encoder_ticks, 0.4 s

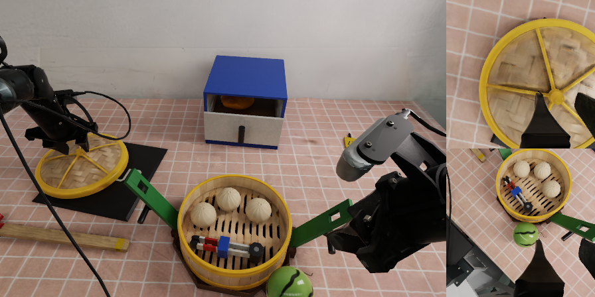R joints 43 61 -58 1 62 0, 189 -123 227, 34 33 -88, 68 -74 -1, 46. L joints 10 125 -105 -1 57 1, 504 386 70, 29 5 -96, 17 -98 0, 41. Camera 15 33 510, 74 -1 -67, -1 -100 1
2539,2739,1391,2054,2758,2051,46,2167,3474,848,2033,2694,2054,41

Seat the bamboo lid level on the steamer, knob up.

2539,2739,1391,2054,2758,2051,46,2166,3489,848,2035,2687,2052,26
